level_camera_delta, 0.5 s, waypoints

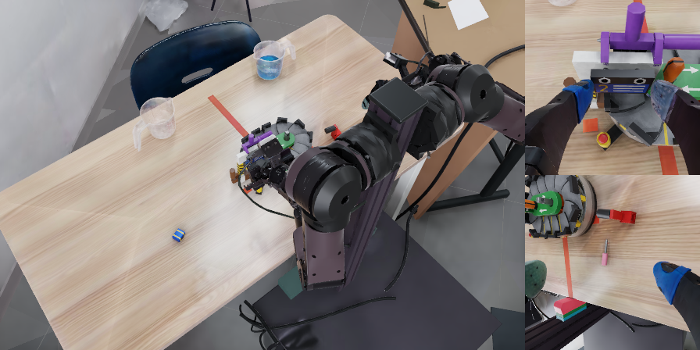R 282 951 804, -67 74 6, 68 58 45, 93. L -14 1003 681, -50 43 75, 83 0 56, 50. Camera 1105, 0 85 53, 100 0 0

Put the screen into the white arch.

R500500500500500500501 L495504506500501500457
